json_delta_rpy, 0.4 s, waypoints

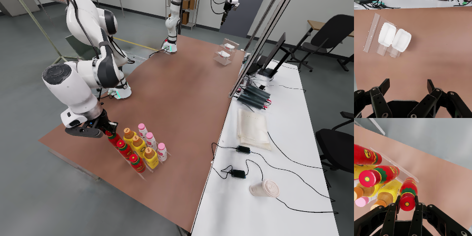R 410 -994 316, 0 0 -100, -93 -38 0, 36. L 600 513 457, -2 5 -100, 0 -100 -6, 86. Camera 821 -1128 875, -21 55 -81, 90 43 6

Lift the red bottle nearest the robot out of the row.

{"right": {"position": {"x": -0.2, "y": -1.4, "z": 28.4}, "rotation": {"roll": 0.1, "pitch": 0.2, "yaw": 0.0}, "grip": 0.00}, "left": {"position": {"x": -7.2, "y": -20.2, "z": -4.6}, "rotation": {"roll": -2.0, "pitch": 2.2, "yaw": 3.0}}}
